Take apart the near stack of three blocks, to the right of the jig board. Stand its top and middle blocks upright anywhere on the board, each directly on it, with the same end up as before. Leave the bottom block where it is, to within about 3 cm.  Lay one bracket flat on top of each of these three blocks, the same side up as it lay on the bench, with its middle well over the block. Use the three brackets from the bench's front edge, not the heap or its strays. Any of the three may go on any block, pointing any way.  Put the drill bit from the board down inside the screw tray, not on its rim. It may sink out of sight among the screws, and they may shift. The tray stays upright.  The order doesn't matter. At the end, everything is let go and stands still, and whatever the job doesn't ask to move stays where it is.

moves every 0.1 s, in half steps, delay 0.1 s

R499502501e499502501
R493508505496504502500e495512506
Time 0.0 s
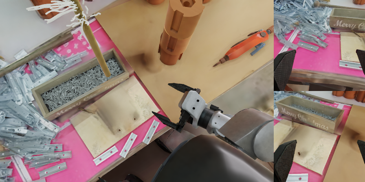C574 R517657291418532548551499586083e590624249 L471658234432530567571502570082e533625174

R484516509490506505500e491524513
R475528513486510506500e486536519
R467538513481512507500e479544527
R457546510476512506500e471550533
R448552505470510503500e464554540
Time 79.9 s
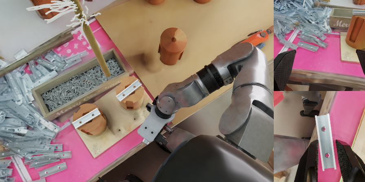C574 R513688271474589462420502560021e560625304 L471658234432530567571502570082e533625174

R499500499500500500488
R500500500500500500488
R500500500500500500488
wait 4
R500476500
R500454497
R495416506500514500490
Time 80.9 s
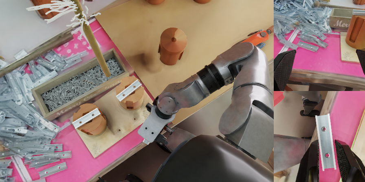C574 R513685272473589463420501559021e561623305 L471658234432530567571502570082e533625174

R492390515500526500490
R495380533500536500490
R496382544497538500490
R504412559497538500490
R511438566497536500490e545418494
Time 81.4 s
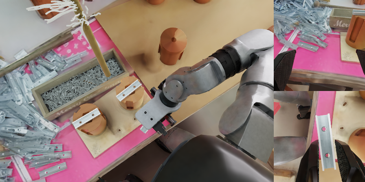C574 R513662281466590472439502579020e567611306 L471658234432530567571502570082e533625174

R510456567499532501490e543416490
R506468569498528506490
R506480572496528507490
R506484583501526508490
R490480563504518511490
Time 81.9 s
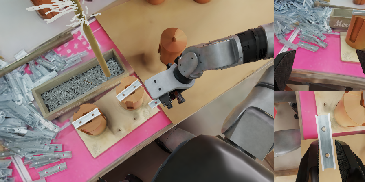C574 R519659294464590477456505590020e574598304 L471658234432530567571502570082e533625174

R490478566505518512490
R497482572502520510490
R508486593505526507490
R493480577510516509490
R511490572506520502490
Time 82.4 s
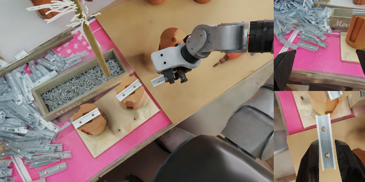C574 R520658308457589484470503595020e577595301 L471658234432530567571502570082e533625174

R517492577504522501490
R523494592504528501490
R514494569504520501490
R517496568501520501490
R520496571501522501490
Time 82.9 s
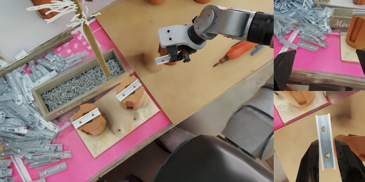C574 R524658321455589490484503599020e577597302 L471658234432530567571502570082e533625174

R525496578503524500490
R524498564501522499490
R520506553501518499490
R518512543501514499490
R516514536503512497490
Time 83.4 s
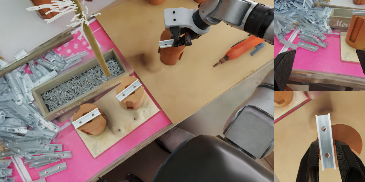C574 R527659333453588496496503600020e575600303 L471658234432530567571502570082e533625174

R515510532503510497490
R510504528503508497490
R509500524503506500490
R507502517
R504504514
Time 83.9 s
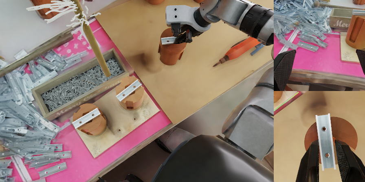C574 R529662336454589497500503600020e574604304 L471658234432530567571502570082e533625174

R502508513
R501504514
R499500513
R502500510
R503498508
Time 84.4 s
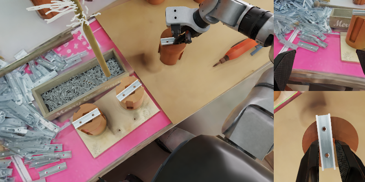C574 R528663336454589497499502600020e574605304 L471658234432530567571502570082e533625174

R505498510
R503498508
R505498510
R505498510
R505498510
R503498508
R503498508
R503498508
R505498510
R505498510
R505498510
R505498510
R503498508
R503498508
R503498508
R505498510
R505498510
R503498508
R503498508501504499540
R503498508501504499540
R502496507503504500529
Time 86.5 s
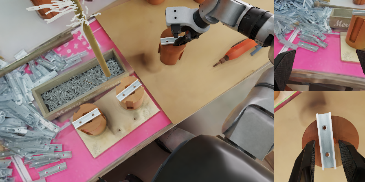C574 R528664336454589497500503600050e574605304 L471658234432530567571502570082e533625174

R502496507503502500510
R502496507
R505496507
R503496505
R502496507
R502496507
R503496505
R510474506
R519454506501502501500
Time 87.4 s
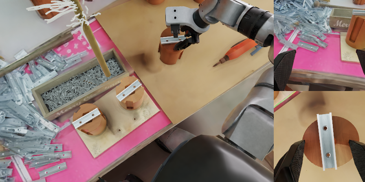C574 R530664337456590498500502600059e575604303 L471658234432530567571502570082e533625174

R533430505501502517500
R534414506502500534500
R515414513507500544500
R486412528514498547500
R484440524513496528500
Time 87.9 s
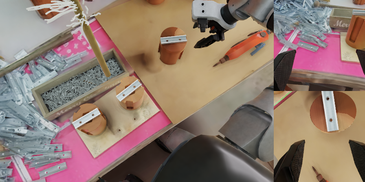C574 R540652336442581498503504600060e581597298 L471658234432530567571502570082e533625174

R498472514508498509500
R498486509
R499490507
R500494506
R499494507
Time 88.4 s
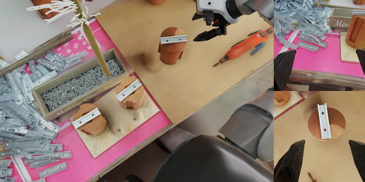C574 R540650337440580499501502600060e583598297 L471658234432530567571502570082e533625174

R500494506
R500494506
R499492507
R499492507
R499492507
R499492507
R499492507
R499492507
R499492507
R500494506
R500498503
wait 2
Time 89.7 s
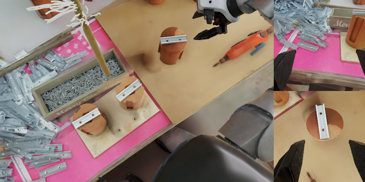C574 R540649338440580500502501600060e583597297 L471658234432530567571502570082e533625174

hold
hold
hold
hold
hold
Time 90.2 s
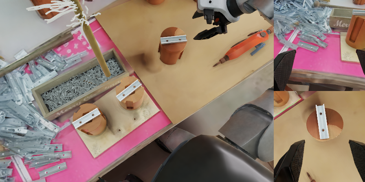C574 R540649338440580500502501600060e583597297 L471658234432530567571502570082e533625174

hold
hold
hold
hold
hold
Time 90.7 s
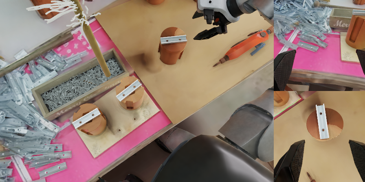C574 R540649338440580500502501600060e583597297 L471658234432530567571502570082e533625174

done
